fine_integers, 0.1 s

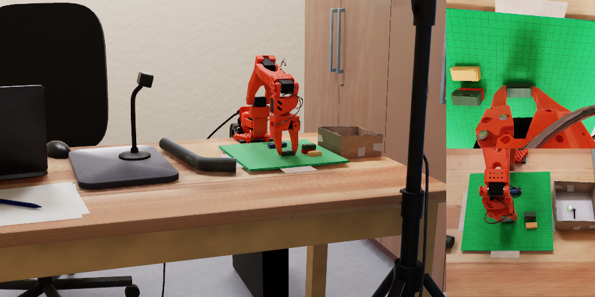R 228 4 15, -1 0 -100, 10 -100 0, 30. Camera 1508 -502 352, -94 25 -24, 26 97 0
22807,435,1534,31356,1559,-183,3002

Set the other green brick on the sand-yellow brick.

23509,2171,3852,31364,1265,192,2426
